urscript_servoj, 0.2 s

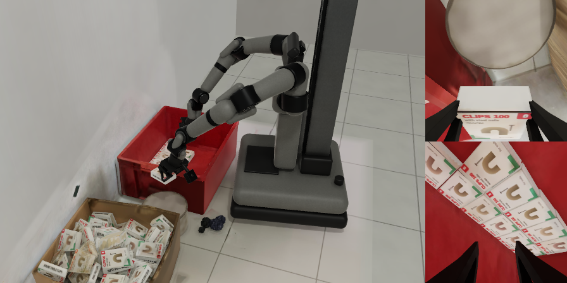R joints -75 27 -106 -74 -88 -26 -17, 474 -164 164, 40 -3 -92, -54 80 -26, 37. L joints -88 46 -110 -81 -91 -26 5, 449 262 260, 34 -10 -93, 52 85 10, 57. Camera 93 1577 1354, 11 -82 -56, -99 -13 0
servoj([-1.3101, 0.4669, -1.8494, -1.2907, -1.5311, -0.4495, -0.2985]) # right
rq_move(151) # right
servoj([-1.5303, 0.7952, -1.9123, -1.4080, -1.5864, -0.4512, 0.0839]) # left
rq_move(93) # left

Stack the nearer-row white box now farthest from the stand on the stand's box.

servoj([-1.2346, 0.4734, -1.7993, -1.2230, -1.4345, -0.4522, -0.3411]) # right
rq_move(153) # right
servoj([-1.4127, 0.8328, -1.8169, -1.3782, -1.5342, -0.4712, 0.0138]) # left
rq_move(131) # left
